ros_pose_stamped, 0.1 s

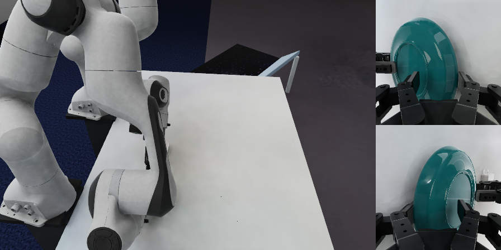R 293 -248 44, -1 74 -68, -1 68 74, 54. L 294 -119 40, 0 -73 -69, -1 69 -73, 53. Camera 482 -734 792, -7 76 -65, 100 10 0
right_pose: {position: {x: 0.2935, y: -0.2476, z: 0.0437}, orientation: {x: 0.006, y: -0.916, z: -0.402, w: 0.003}}
right_gripper: {position: 0.0544}
left_pose: {position: {x: 0.2941, y: -0.1192, z: 0.0402}, orientation: {x: 0.004, y: -0.919, z: 0.395, w: 0.003}}
left_gripper: {position: 0.0532}

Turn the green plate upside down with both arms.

right_pose: {position: {x: 0.2942, y: -0.2650, z: 0.0410}, orientation: {x: 0.003, y: -0.916, z: -0.400, w: 0.002}}
left_pose: {position: {x: 0.2936, y: -0.1022, z: 0.0370}, orientation: {x: 0.004, y: -0.918, z: 0.396, w: 0.003}}
